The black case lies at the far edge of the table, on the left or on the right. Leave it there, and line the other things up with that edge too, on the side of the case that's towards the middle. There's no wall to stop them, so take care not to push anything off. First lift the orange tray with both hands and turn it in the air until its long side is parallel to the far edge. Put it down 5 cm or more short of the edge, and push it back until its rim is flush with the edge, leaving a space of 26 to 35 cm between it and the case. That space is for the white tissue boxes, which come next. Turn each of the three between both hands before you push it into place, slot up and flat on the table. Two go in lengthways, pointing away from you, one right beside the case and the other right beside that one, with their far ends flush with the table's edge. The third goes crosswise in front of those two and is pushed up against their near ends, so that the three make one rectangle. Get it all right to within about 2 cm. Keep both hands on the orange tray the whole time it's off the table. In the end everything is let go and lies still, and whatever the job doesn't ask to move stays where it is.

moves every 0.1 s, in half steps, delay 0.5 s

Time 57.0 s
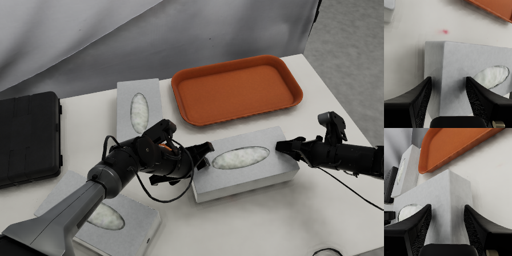C554 R556661354434555551571569518046 L503663340548581534579443523050

R544512485490496494500 L477502458490506502500
R551500491492500492500 L458490457488506503500
R550504494493502489500 L459500461489506505500
R546514495493504487500 L466518463487506505500
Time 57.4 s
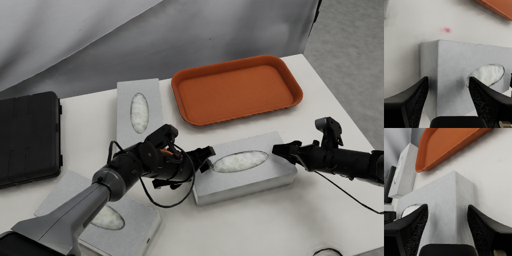C554 R554663353431552550568571520067 L505664340550579535578441522070

R542528496495506487500 L475536465485506508500
R542532496494506485500 L481542464484508508500
R543532498494506485500 L481542464483506506500
R543532498494508485500 L481542464483506506500
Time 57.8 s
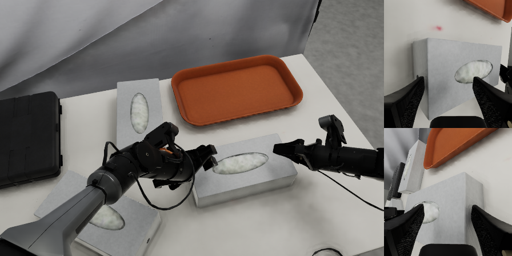C554 R555659352427551545564574522067 L505658339552577537577439520071

R537528499495506487500 L483534471487506505500
R525522500498506490500 L489522482493504504500
R512514499 L494512491
R504510499 L497506497
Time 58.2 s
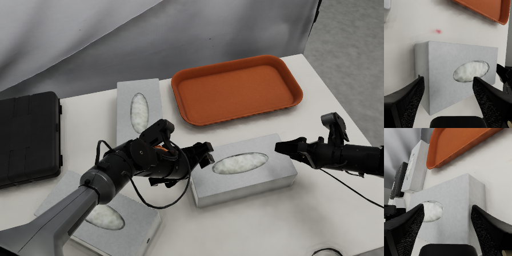C554 R556658351426551545564574521067 L503657338552577537577439520071

R500506498
R499504496
R499504496
R497502497
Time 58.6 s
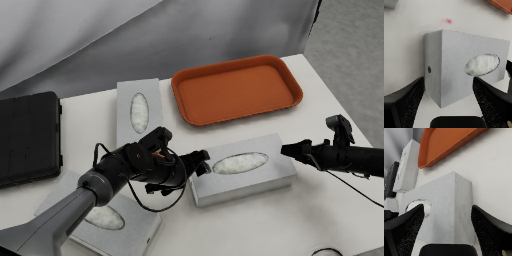C554 R560661351430555546568570519067 L501660335551580531578442522071

R498502499
hold
hold
hold
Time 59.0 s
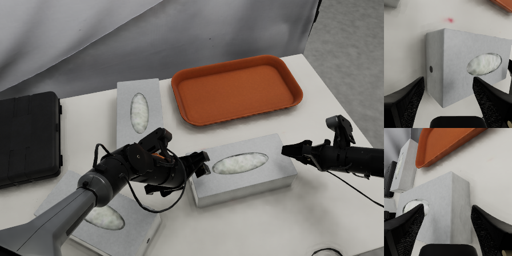C554 R561661352431556546569570519067 L501661334551580531579442522071

hold
R499478494498492500500 L495492497498494500500
R499456488498484500500 L490484494498488500500
R481434482498476499500 L481478490498482500500
R466422478498472499500 L475472490500480500500
R460428479500474498500 L476474494502480500500
R443438477500474498500 L471476493502482500500
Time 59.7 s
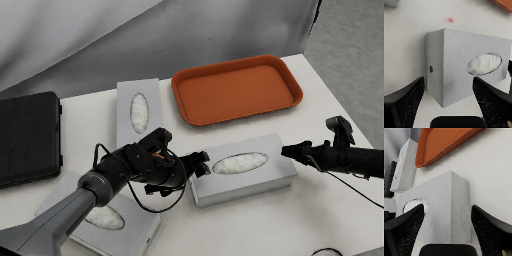C554 R560662351431556546569570518067 L501661334551581530579442522071

R432446476500476498500 L467476490504482499500
R426450477500476498500 L462476489504480499500
R422456478500478498500 L458476488504480501500
R419460479500478498500 L455478486502480501500
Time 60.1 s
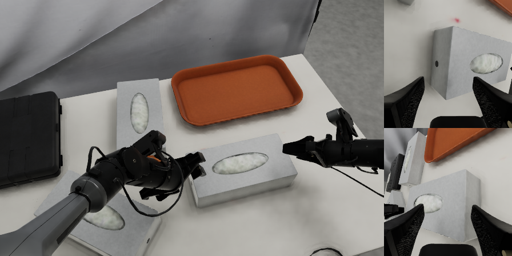C554 R557653348426557536566571524067 L497658331547582532577444530071

R419462481500480498500 L453478487502482500500
R419466483501482498500 L453480485502482500500
R418470485503484497500 L453482485504484499500
R420474487503486497500 L455482484504484499500
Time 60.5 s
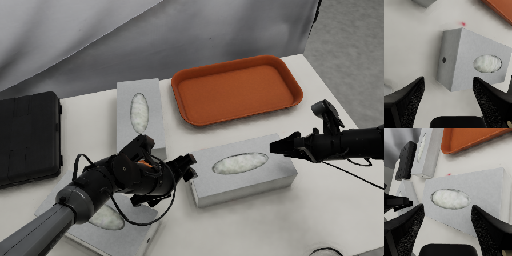C554 R546646344422558525563571531067 L492656328544582536575444536071

R419476489503486497500 L455484484504484499500
R418476492503488497500 L455484484504484499500
R416476494504488499500 L455484484504484501500
R414482495502488500500 L453486485502484501500
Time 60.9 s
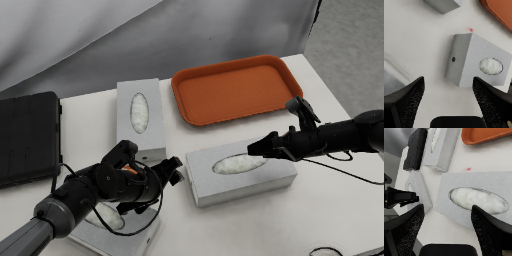C554 R531643340420558514559572537067 L484653324540583538572445543071

R414486495500490500500 L452486483502484501500
R414486495500490500500 L452488483504484499500
R412488493500490500500 L452488483504484499500
R410488494500490500500 L452488483504484499500
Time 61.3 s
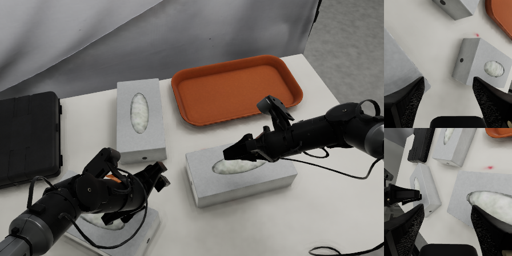C554 R520641337420559508557571542067 L478652320538583541569445547071

R412490493502490500500 L455488484504484499500
R412490493502488501500 L453490485504484499500
R412492493502488501500 L452492483502484500500
R412494493502488500500 L452492483502484501500
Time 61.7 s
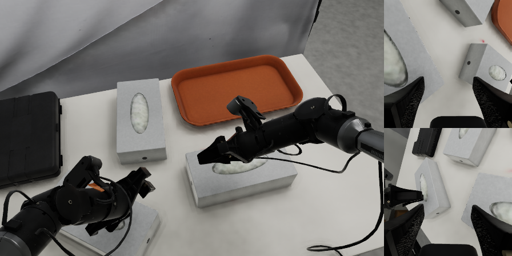C554 R506640334420560501554571546067 L470651316534584543566446552071

R412496493500488500500 L454494481502484501500
R412498493502486500500 L453496479502484501500
R414500493502486500500 L454496481502482500500
R415502490502484500500 L454498481502482500500
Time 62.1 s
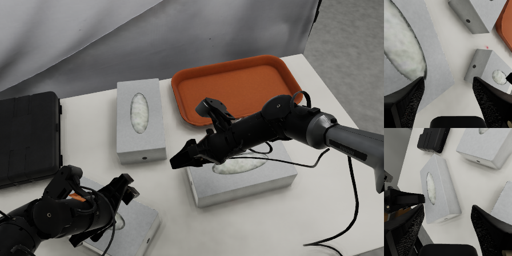C554 R490640331420560493549571549067 L462650311530584546562446557071

R412504487502482500500 L454500483502482500500
R416506486500480500500 L454502483502482501500
R422510484500480500500 L461504485502482501500
R435512485500480498500 L467504492502482501500
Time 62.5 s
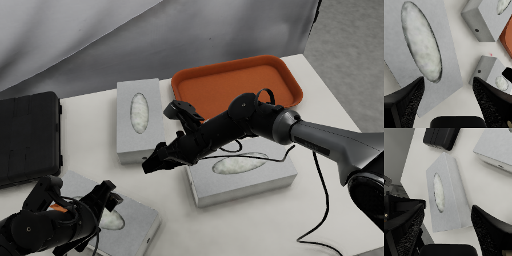C554 R476642329421560486546572552067 L454649307526584548558447562071

R446510489501482498500 L474504496502484501500
R456506490502484500500 L477502498502486501500
R467502492502488500500 L482500500504488501500
R476502494502488500500 L484500502504488501500
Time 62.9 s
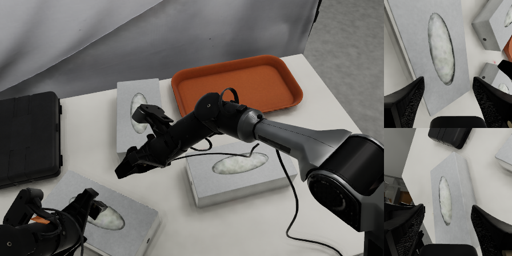C554 R462645328423560477540573556067 L448650303522584549552447567071

R480504495502488500500 L486502503504488501500
R484504496502488500500 L489502505504488501500
R487504497502488500500 L491502506504490501500
R487504497502488500500 L491502506504490501500
